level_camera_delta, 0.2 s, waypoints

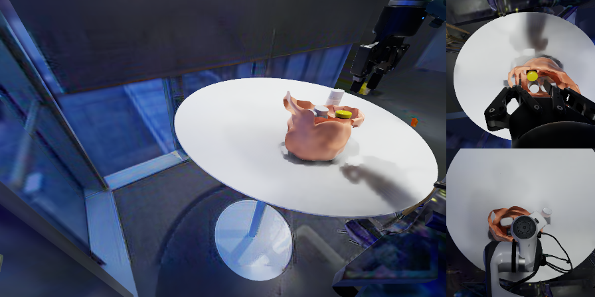R 366 155 452, 1 100 1, -92 1 -39, 61. Camera 342, 2 63 77, 100 -3 0

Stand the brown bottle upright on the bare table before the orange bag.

R487537505499506500501
